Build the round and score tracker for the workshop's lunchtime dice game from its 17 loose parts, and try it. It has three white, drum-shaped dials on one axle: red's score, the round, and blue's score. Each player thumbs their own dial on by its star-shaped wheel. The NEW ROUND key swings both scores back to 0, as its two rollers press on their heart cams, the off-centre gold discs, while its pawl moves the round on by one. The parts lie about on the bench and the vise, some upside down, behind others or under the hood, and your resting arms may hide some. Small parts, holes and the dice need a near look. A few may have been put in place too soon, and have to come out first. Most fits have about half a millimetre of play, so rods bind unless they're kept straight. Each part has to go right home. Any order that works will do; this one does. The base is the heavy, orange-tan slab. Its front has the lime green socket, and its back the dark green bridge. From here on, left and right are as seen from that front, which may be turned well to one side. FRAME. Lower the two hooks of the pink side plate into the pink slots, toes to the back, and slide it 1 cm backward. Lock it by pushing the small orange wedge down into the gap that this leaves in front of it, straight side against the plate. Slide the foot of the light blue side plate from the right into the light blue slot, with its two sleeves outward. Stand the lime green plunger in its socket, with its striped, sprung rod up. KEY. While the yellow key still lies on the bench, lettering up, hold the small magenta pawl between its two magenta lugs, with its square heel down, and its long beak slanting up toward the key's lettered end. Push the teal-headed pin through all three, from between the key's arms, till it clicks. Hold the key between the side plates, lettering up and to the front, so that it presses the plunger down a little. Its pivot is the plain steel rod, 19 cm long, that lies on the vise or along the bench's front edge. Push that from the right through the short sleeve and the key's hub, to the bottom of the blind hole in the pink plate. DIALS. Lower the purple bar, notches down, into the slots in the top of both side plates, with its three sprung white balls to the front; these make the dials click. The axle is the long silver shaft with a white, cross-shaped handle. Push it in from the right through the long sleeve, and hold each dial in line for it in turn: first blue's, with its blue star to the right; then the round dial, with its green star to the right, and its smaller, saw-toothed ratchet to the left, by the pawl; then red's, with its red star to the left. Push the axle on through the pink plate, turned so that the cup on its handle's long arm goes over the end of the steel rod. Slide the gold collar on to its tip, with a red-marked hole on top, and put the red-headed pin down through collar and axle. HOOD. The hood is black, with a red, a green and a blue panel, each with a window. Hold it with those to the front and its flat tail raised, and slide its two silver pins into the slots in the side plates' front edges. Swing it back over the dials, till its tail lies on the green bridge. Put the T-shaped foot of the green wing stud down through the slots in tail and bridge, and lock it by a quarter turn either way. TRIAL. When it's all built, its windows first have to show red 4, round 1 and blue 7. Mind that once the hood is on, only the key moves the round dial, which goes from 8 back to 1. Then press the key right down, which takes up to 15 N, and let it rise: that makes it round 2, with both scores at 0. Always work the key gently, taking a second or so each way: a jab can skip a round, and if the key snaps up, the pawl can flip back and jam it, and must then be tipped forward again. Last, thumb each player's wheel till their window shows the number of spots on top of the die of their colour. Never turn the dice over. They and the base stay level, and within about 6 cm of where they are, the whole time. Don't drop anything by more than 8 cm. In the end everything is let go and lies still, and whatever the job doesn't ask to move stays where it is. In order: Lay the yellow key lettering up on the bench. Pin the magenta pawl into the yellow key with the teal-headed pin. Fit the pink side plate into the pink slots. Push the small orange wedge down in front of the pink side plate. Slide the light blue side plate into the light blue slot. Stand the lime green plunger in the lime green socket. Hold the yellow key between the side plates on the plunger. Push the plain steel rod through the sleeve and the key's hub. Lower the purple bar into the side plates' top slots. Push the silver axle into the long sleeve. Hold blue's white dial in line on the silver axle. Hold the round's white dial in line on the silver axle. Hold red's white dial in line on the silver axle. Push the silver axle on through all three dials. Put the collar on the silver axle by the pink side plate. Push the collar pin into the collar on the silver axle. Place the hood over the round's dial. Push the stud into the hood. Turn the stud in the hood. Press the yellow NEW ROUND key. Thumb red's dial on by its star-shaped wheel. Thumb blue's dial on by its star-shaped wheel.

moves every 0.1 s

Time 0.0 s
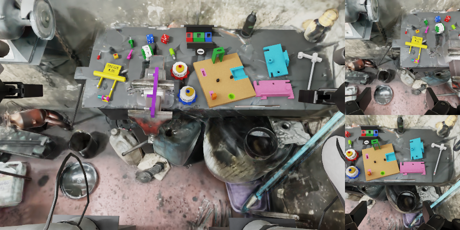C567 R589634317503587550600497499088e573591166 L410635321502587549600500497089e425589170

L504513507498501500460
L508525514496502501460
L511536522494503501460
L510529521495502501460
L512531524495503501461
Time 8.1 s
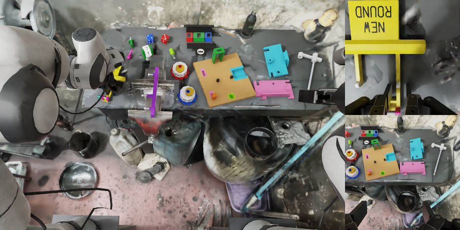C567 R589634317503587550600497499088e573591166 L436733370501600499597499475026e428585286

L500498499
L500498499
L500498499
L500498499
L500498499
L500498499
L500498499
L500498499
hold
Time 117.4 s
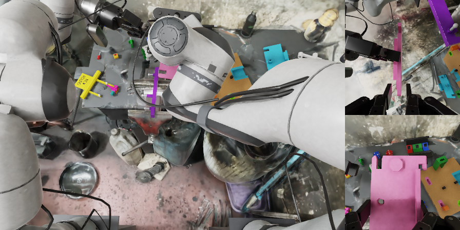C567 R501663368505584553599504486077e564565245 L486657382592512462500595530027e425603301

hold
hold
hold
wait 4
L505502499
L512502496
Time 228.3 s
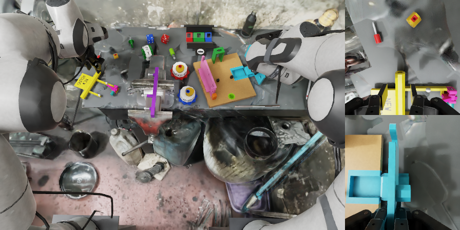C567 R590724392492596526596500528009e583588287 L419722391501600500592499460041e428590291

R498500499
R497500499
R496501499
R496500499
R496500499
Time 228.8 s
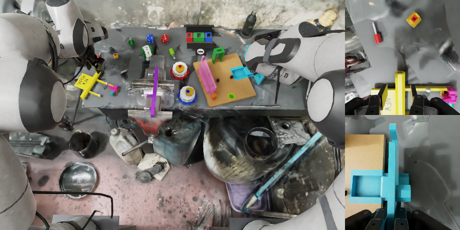C567 R589724391492596525596500528009e582587287 L419722391501600500592499460041e428590291

R496500499
R494500499
R493501498
R493500498
R493500498
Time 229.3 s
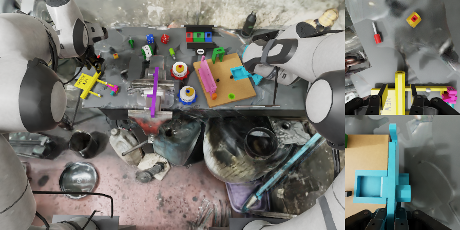C567 R587724391492596525596500528009e582587286 L419722391501600500592499460041e428590291

R493500498
R494500498
R493500498
R493500498
R494500498
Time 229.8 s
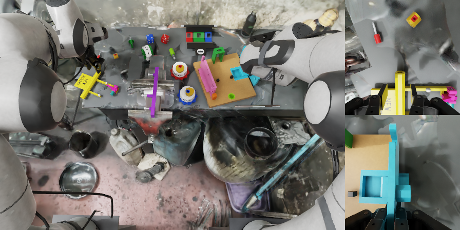C567 R584724390492597525596500528009e581587286 L419722391501600500592499460041e428590291

R494500498
R493500498
R494500498
R491500498
R489500497
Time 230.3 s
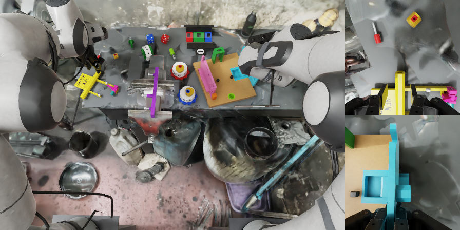C567 R583724390493596525596500527009e580586286 L419722391501600500592499460041e428590291

R489501497
R487501497
R488501497
R492501498
R493500499
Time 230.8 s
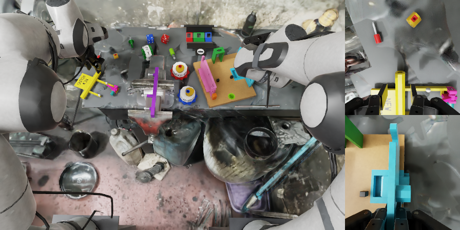C567 R579724389492597525596500528009e578586285 L419722391501600500592499460041e428590291

R493500499
R494500499
R493500499
R492500499
R493500499
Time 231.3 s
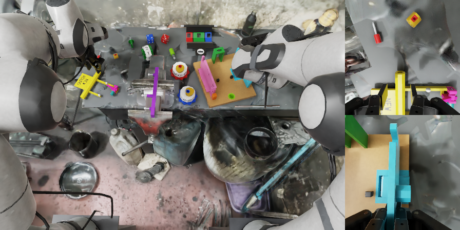C567 R577724388492597525596500528009e577585285 L419722391501600500592499460041e428590291

R493500499
R492500499
R494500499
R494501499
R494501499
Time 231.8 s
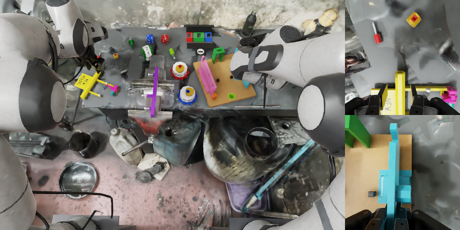C567 R576724388493596525596500528009e577585285 L419722391501600500592499460041e428590291

R494501499
R494501499
R494501499
R494500499
R494500499
R495500499
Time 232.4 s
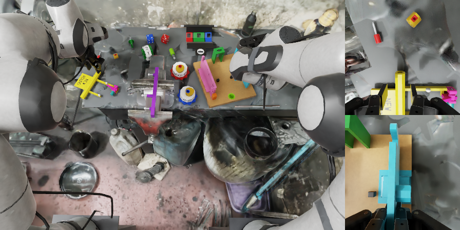C567 R576724388493596526596499528009e577585285 L419722391501600500592499460041e428590291

R495500499
R497500500
R500500500
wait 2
R500500500500500500515
R500500500500500500515
R500500500500500500515
R502500500500500500506
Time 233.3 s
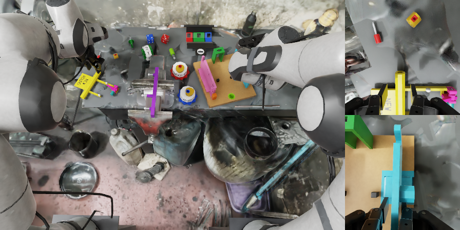C567 R574723387493596526596500528025e576585284 L419722391501600500592499460041e428590291

R504501501
R505501501
R505501501
R505501501
R504501501
R502501501
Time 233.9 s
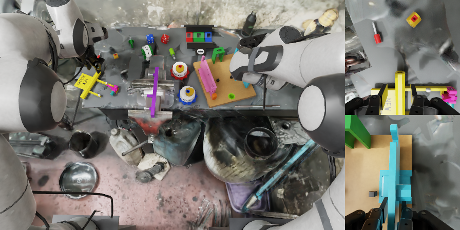C567 R576723387493596526596500527025e577585284 L419722391501600500592499460041e428590291

hold
R499499500
R499498500
R501479495
R502461490
R503444486
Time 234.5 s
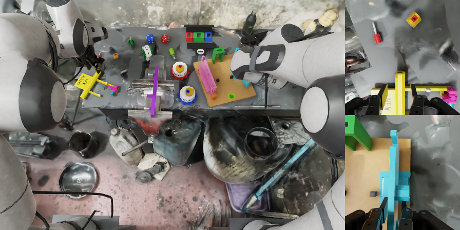C567 R576719388493596527596499528025e577583282 L419722391501600500592499460041e428590291

R504434481
R502449481
R501469483
R500489486
R500501490
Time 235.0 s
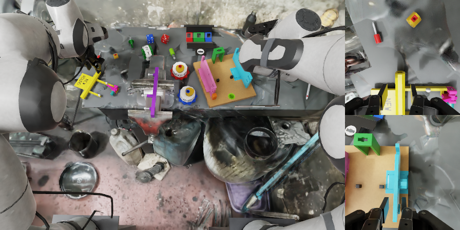C567 R577703384493596528596499528025e577575271 L419722391501600500592499460041e428590291

R500504493
R500502497
hold
R499498501
R499497502
R499497502
R499497502
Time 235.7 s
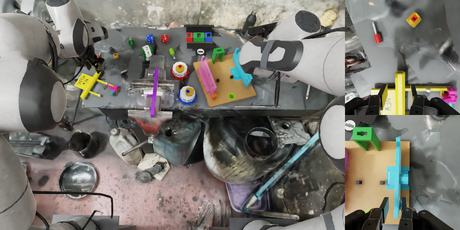C567 R577705383493596526596499528025e577575271 L419722391501600500592499460041e428590291

R499498502
R499498502
hold
hold
hold
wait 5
